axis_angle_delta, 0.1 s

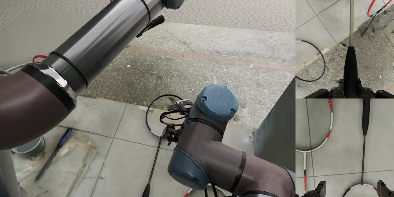R 360 -101 214, 19 12 -97, 2 99 13, 87. L 683 136 390, 20 12 -97, 58 79 21, 23. Camera 13 -71 835, 63 15 -76, 24 -97 0

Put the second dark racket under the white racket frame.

right position: -6.0 6.1 -8.5; rotation: -0.30 0.95 0.07 7.8
left rotation: -0.72 -0.66 -0.21 0.1; gripper: 0.0
